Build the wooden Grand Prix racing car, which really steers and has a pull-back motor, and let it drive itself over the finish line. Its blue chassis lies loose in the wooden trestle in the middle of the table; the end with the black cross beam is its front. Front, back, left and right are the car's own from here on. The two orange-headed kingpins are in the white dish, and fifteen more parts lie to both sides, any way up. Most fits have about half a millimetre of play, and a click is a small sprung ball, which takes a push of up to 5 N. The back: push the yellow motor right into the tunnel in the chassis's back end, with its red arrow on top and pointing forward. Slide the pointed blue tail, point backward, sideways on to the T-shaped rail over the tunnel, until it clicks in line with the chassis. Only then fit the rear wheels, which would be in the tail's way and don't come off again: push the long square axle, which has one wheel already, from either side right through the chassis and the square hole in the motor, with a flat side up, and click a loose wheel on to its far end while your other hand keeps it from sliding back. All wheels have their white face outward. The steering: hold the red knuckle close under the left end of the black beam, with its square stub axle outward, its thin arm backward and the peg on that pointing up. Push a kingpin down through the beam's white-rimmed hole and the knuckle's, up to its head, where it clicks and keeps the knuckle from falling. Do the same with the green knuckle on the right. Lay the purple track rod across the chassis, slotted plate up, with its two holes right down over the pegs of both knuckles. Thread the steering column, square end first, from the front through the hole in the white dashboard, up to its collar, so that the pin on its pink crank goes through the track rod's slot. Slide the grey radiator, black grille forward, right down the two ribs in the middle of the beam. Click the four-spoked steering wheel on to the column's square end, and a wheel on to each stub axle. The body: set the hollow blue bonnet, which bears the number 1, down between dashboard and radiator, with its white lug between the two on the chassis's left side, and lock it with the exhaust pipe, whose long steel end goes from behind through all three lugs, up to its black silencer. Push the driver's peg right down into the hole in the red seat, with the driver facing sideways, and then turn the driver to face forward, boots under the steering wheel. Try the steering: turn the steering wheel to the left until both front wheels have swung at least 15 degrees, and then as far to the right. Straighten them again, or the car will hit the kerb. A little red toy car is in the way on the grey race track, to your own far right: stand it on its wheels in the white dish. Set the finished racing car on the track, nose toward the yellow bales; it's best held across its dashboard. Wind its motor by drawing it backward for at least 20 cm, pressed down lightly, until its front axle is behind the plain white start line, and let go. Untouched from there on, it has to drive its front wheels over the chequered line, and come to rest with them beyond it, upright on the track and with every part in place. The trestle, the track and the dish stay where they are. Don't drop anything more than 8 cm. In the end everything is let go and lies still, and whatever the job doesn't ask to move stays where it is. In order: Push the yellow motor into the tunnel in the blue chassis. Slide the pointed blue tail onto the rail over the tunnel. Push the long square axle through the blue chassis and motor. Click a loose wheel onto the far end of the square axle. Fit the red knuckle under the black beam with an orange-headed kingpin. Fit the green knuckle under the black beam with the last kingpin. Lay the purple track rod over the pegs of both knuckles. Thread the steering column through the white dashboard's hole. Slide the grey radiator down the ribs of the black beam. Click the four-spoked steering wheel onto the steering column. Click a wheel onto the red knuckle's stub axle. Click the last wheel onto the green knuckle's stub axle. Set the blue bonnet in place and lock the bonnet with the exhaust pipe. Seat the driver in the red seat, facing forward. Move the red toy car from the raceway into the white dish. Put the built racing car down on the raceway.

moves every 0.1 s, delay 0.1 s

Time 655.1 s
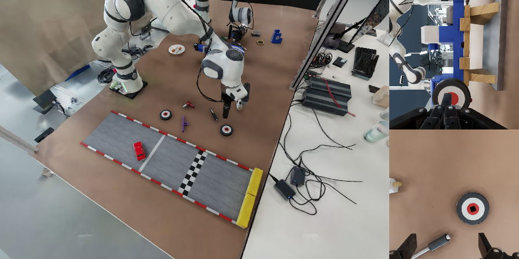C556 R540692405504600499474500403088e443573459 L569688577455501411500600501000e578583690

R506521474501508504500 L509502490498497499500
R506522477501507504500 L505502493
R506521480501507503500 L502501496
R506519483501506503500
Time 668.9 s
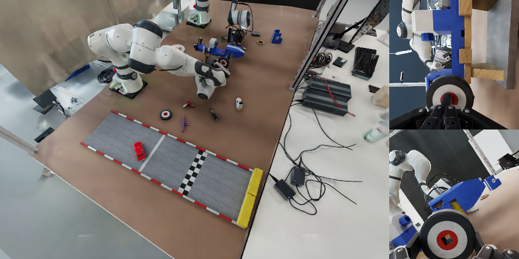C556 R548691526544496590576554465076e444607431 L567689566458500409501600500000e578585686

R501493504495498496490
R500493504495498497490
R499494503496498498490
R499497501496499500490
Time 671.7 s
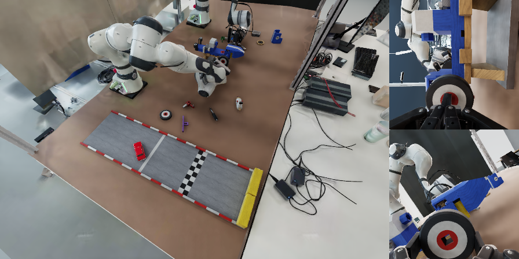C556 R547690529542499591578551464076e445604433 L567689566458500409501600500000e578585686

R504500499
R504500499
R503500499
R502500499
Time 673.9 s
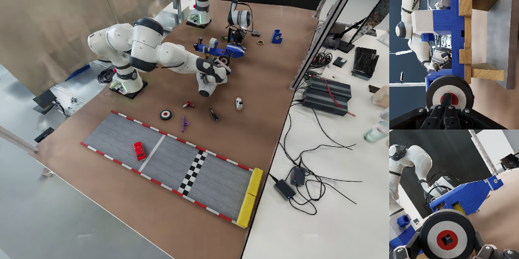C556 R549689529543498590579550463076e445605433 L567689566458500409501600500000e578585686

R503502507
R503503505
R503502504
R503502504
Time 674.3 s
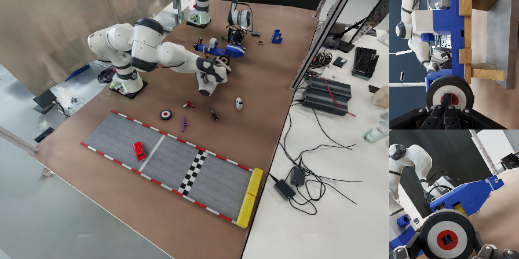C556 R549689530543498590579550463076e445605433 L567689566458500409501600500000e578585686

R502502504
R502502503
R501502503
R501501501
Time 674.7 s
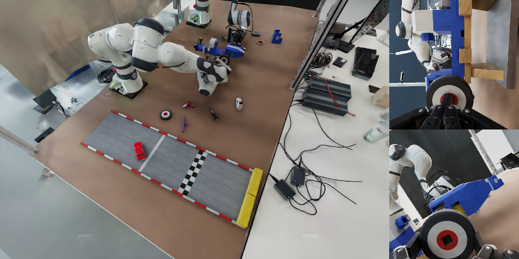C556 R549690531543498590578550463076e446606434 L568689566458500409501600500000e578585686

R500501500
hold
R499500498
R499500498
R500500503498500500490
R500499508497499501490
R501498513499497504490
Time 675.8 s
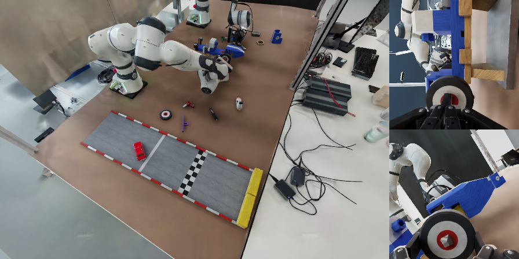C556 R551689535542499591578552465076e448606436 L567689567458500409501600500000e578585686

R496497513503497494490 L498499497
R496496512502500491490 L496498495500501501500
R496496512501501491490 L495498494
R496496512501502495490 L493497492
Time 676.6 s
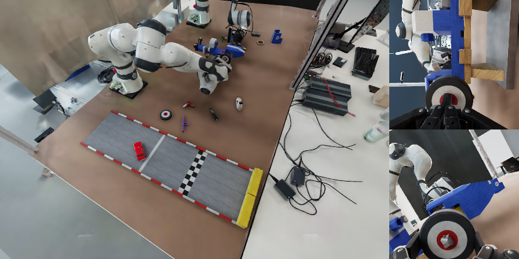C556 R552690535545497589579548462076e448607436 L567689567458500409501600500000e578586686

R496497513498496509490 L491496490
R495496513497493507490 L491496490
R495496513497493501490 L491496490
R495495513498492495490 L491496490
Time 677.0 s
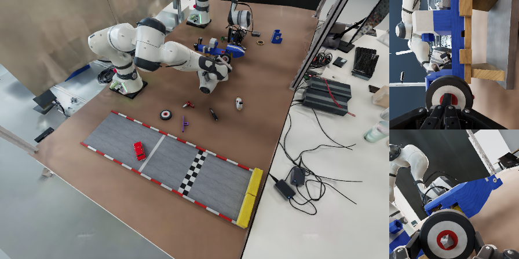C556 R552690535544499590577551462076e448607436 L567689567458500409500600500000e578586686

R495495513500495496490 L491496490
R495495512501497498490 L491496490
R495496513502498499490 L491496490
R495495513502498499490 L491496490
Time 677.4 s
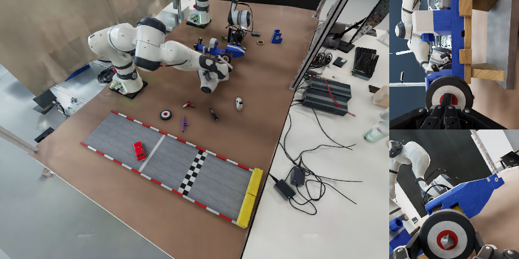C556 R552690535543500590578550463076e448606436 L567689567458500409500600500000e578586686

R495495513502498499490 L491496490
R495495512502498499490 L491496490
R495495512502498499490 L491496490
R495496513502498499490 L491496490
R495495512502498499490 L491496490
R495495513502498499490 L491496490
R497498506501499500490 L495498495500501500500
R499500500500500500490 L499499500
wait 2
R499500500500500500514
R499500500500500500512
R498500501500500500512
R498500501500500500507
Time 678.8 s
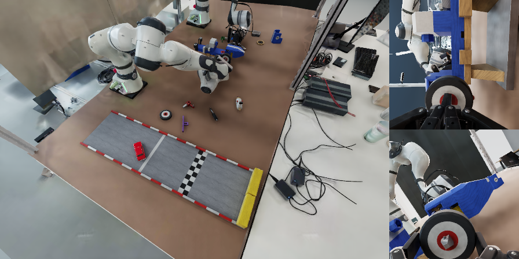C556 R552690535544500590578550462089e448606436 L567689567457500410501600500000e578585686

hold
R498500500
R498500499
R498500499
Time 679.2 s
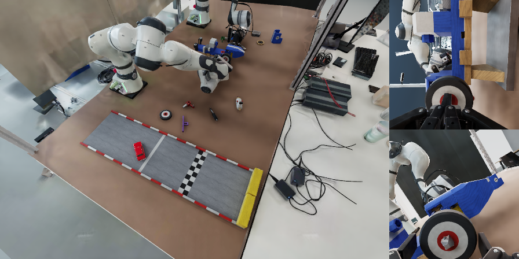C556 R552690535544500590578550462088e448606436 L567689567457500410500600500000e578585686

R498499500
R498499500
R498499500
R498499500
hold
R493498487 L507499513
R487498473 L513500527
R484498469 L516500532
R478496462498498500500 L515489534498500499500
R472495461496497500500 L510477532496502499500
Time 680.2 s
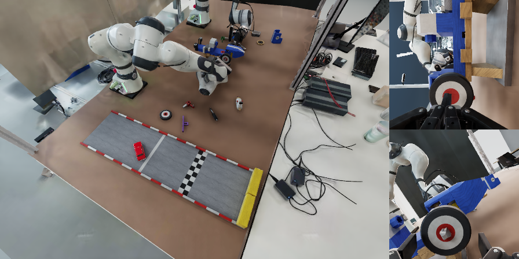C556 R550691528545500589577550461088e445604434 L571688572456499410501600498000e578584689

R468495460495496501500 L506467529494504498500
R473494471496496501500 L502474522496503498500
R471494472493495503500 L499475519495505497540
R468495473489493504500 L496474517492507497540
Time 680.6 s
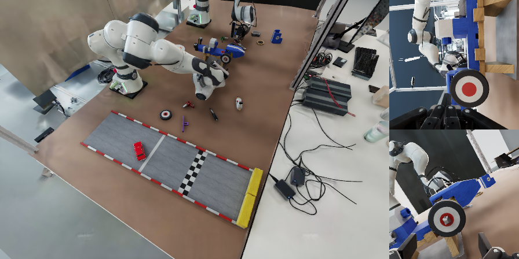C556 R544691516545504589578547459088e440598431 L572679577452494412503600492002e578581693

R464495469486493505500 L495471517489508497540
R470494476489494505500 L498480514492506498540
R467494474488495506500 L500482512491506497540
R464496473486495506500 L499482510489506496540
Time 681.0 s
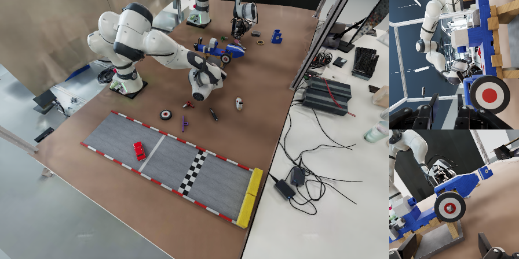C556 R537690508542515590578544456088e434588432 L570671580445488418503598483040e577579694

R460497469484494506500 L498479510487508495540
R468497476487495505500 L501486508489505496538
R467497474486496506500 L501486508488505496529
R465498473485497506500 L499485508487506496519
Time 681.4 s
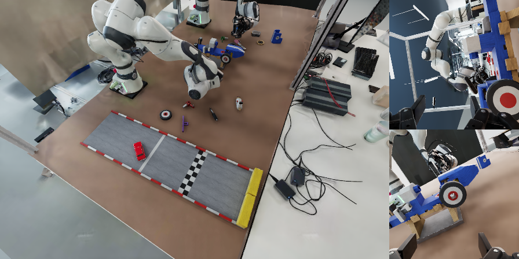C556 R530689499539528588578540453088e429578436 L568664582437482424505596474077e577579695

R461500468483497507500 L497483508485508496510
R468500475487498506500 L500489506488505497500
R468501473486499506500 L500489505487505497500
R466502472484499506500 L498488505485506497500
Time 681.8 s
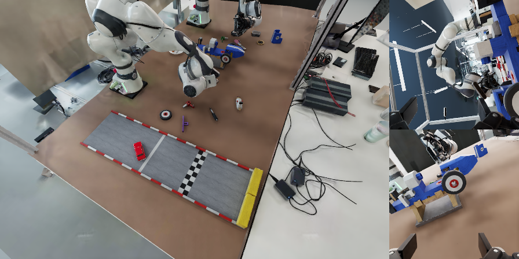C556 R522688491537539584578537449088e423569442 L566658584430478432506593464087e577579695

R462503467482499506500 L495485506483507497500
R469503474485499506500 L499490504486505498500
R468502472485500506500 L498490504486505498500
R466503471484500506500 L496489505485506497500
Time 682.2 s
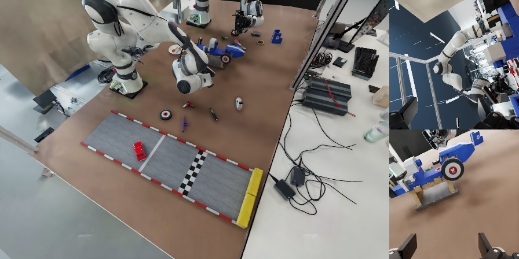C556 R514688482536551578577531444088e418561448 L563653585424473440505589454087e578581694

R462504466482500506500 L494486506483507497500
R469504473486500505500 L497490504486505498500
R468503472485501505500 L496490504486505498500
R466505470485501505500 L494490505485506498500
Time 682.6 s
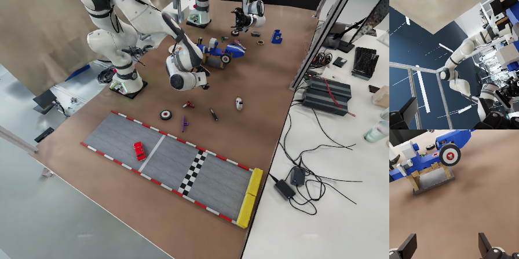C556 R507688473536561570575526439088e414555456 L560648587419470450503583444087e579582694

R462506466483501505500 L491488505483508497500
R469505473486500504500 L495492503486505498500
R468505472486500503500 L494492502486506498500
R466506470485500503500 L492492503485506498500
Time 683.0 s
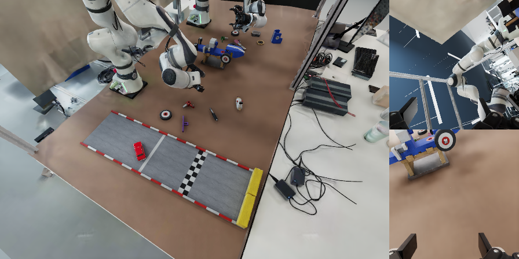C556 R499689465536570561573520435088e409551463 L556644589414468460501577436087e579583693

R462507465484500503500 L489490505483508497500
R469506472487499503500 L493494503486506498500
R468507471487499503500 L492493503485506498500
R467509470486500503500 L491493503484506499500
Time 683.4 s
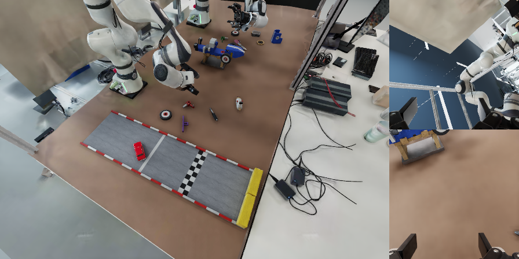C556 R491689456536577552572513431088e406549470 L551640590410468471498570428087e579584691

R463511465485500503500 L488491505483508499500
R470510473488499502500 L492494503486506499500
R470515474489499502500 L490494503485506499500
R470520473490499502500 L488493504483507498500
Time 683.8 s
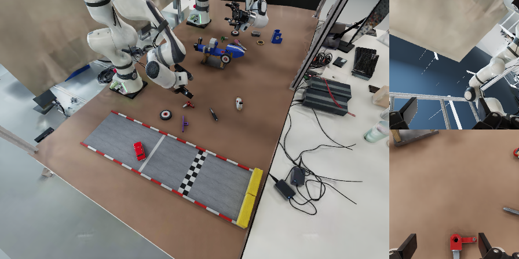C556 R483691447537583542570505429088e404547473 L546637592407468483493562422087e579585688

R471524472490499502500 L487493505482508499500
R481529483493499502500 L482492505480510498500
R493533494496499502500 L477491505477512498500
R501528501 L473491506475514497500
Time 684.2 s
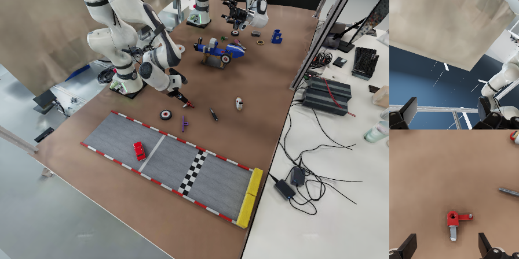C556 R476697441536586535570500428088e404548472 L540633594404471498486551415087e577585685

R505521503 L471491506475515497500
R506514502 L470493506474515497500
R508509500 L471494506474515498500
R508507499 L471496506474515498500
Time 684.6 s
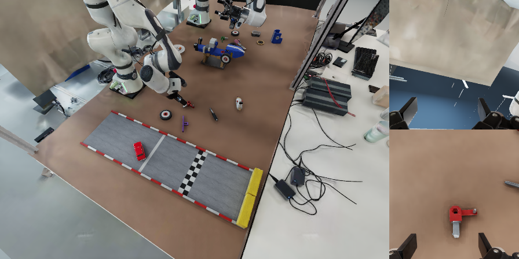C556 R475700442535587536570501428088e405549468 L528630597404479520474533409087e574585680

R509506499 L471498505475515498500e485503476
R508506500 L470500505475515498500
R506504500 L470501505475515498500
R503503499 L469502506475516498500
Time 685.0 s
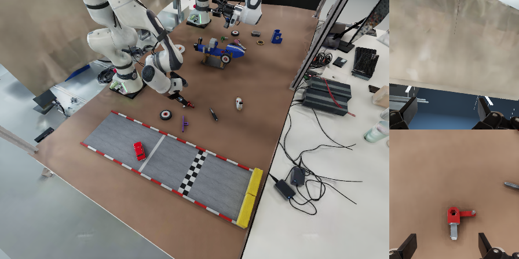C556 R478702442535587535570501429088e406549467 L517629599408490539460516410087e569584674

L469503507474516498500
L469504507474516497500
R498499499 L469506506475516497500
R497499499 L468508505475516497500
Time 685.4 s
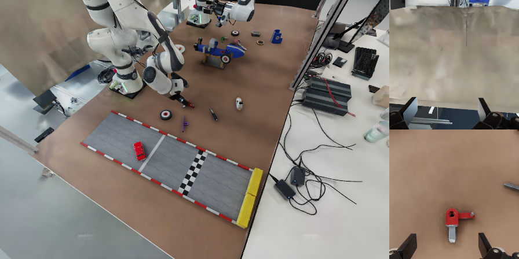C556 R478702442535587535570501429088e406550465 L506630602417505555444500417087e564582669

R497499499 L468511503474515497500
R498499500 L467515501474515497500
R498499501 L467518501474515497500
R499499501 L468520501474515497500
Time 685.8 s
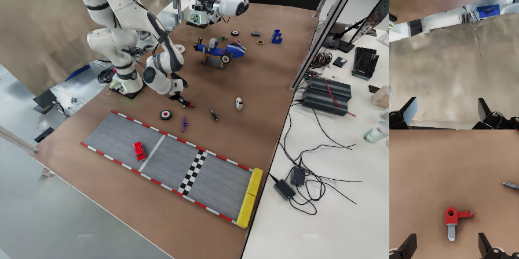C556 R478702441535587535570501429088e406550465 L495633604429522566430487429087e557579666

R499499501 L468522501474515497500
R499499501 L469524502475515497500
R499499501 L469526504475516497500
R499499501 L471529504475516497500
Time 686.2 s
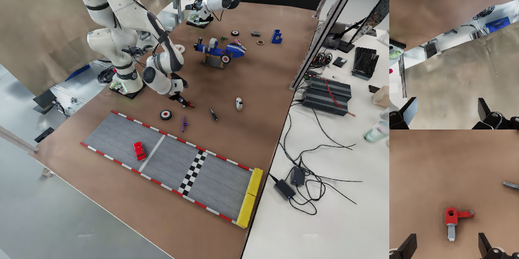C556 R478702441535587535570501429088e406550465 L485638604442541570419478445087e550575664

R499499501 L472531505476517497500
R498499501 L474533505476517497500
R498499501 L476534505476517497500e471475512
R498499501 L478535505476517497500e472474515
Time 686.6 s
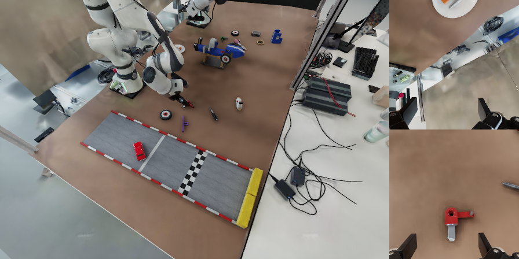C556 R478702441535587535570501429088e406550465 L476646605456559567410474464087e543570665

R498499501 L480536505476518497500
R498499501 L483538505476518497500
R498499502 L484539505476519496500
R499499502 L487540504477519496500
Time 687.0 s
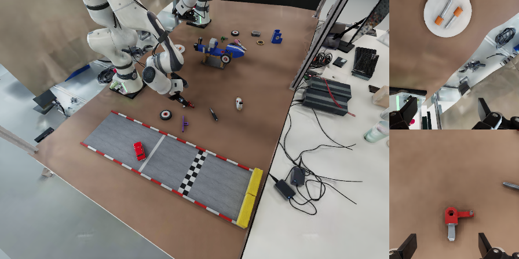C556 R478702441535587535570500429088e406550465 L469656606470575559405474485087e536565668

L488541504477519496500
L490542504477519496500
L492542504477519496500
L494543504477519495500
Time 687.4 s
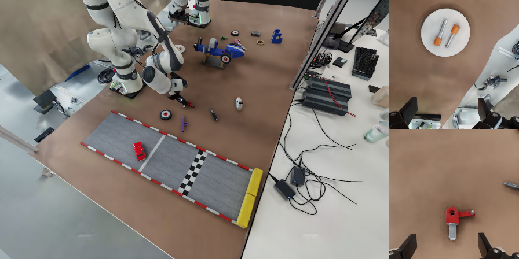C556 R478702442535587535570500429088e406549466 L463667606484588544402479507087e530560671

L496543504478519495500
L497545504478520495500
L498547504478520495500
L499548503481517496500
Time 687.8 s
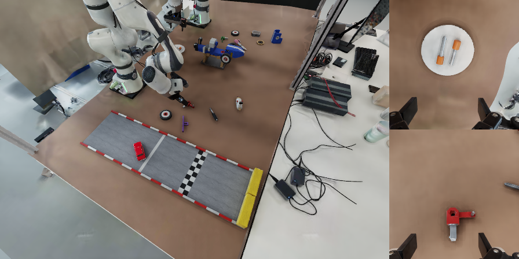C556 R478702442535587535571501429088e406549466 L460679606497597525404489527087e525557674

L501545503485514497500
L503540502489510497500
L503534501492507498500
L502525500494505500500
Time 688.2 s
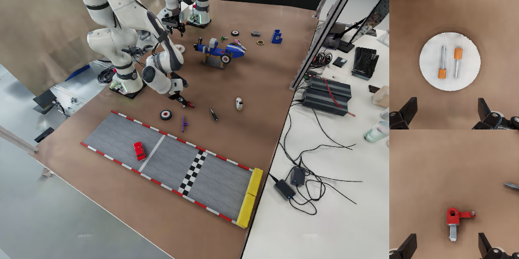C556 R478702442535587535571501429088e406549466 L460690607504599512408499539087e522557674

L500521501496503501500
L499519501498502501500
L499519501
L498519502
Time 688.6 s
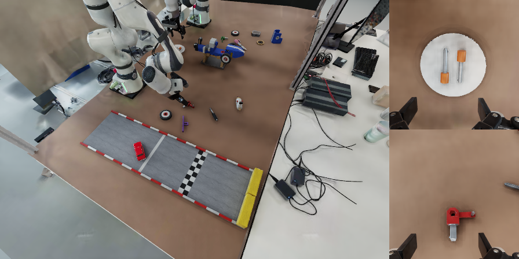C556 R478702442535587535571501429088e406549466 L461694607506599508409502541087e521557673

L497520502500502503500
L496520503500502503500
L496520503500501503500e499507490
L496517503500501503500
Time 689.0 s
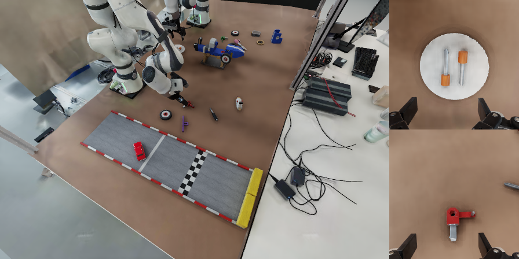C556 R478702442535587535570501429088e406549466 L462697606506600507409503542087e521558672

L496514503
L496511503
L497509502
L497509502
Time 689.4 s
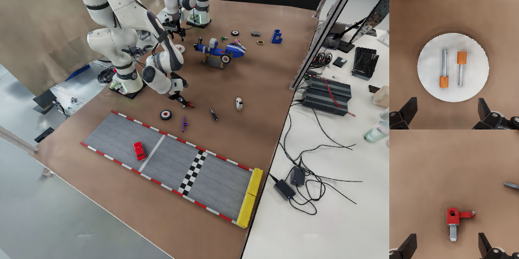C556 R478702442535587535570501429088e406549466 L461698607506600507410502543087e520559671

L498508502
L498506502
L499504501
hold
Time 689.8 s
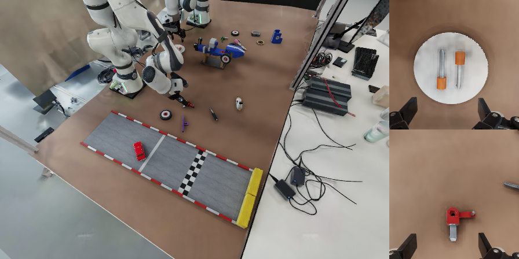C556 R478702442535587535570501429088e406549466 L461701607504600508409501542087e521559670

hold
hold
L500498499
L500498499
L501498499
